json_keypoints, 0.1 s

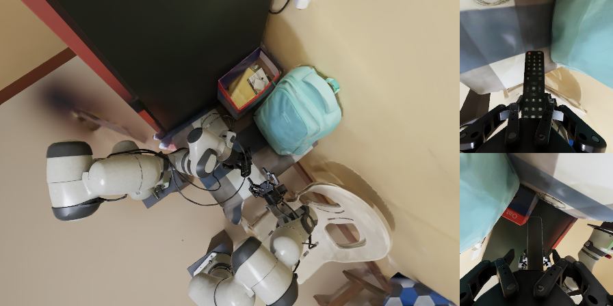R 419 0 187, 0 100 9, -89 4 -46, 88. L 398 57 229, 33 -52 -78, 89 -11 45, 52. Camera 293 29 1317, 7 11 -99, 81 -58 0
{"right": {"points": [418.9, -119.6, 176.4, 467.0, -2.3, 211.8, 370.9, 2.1, 162.2]}, "left": {"points": [358.4, 119.9, 323.3, 430.2, 53.2, 245.2, 366.3, 61.1, 213.0]}}

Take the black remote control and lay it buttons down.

{"right": {"points": [423.5, -81.2, 178.9, 472.7, 35.0, 216.4, 376.1, 41.2, 168.1]}, "left": {"points": [359.2, 116.2, 333.5, 413.7, 47.5, 250.1, 385.4, 49.5, 235.9]}}
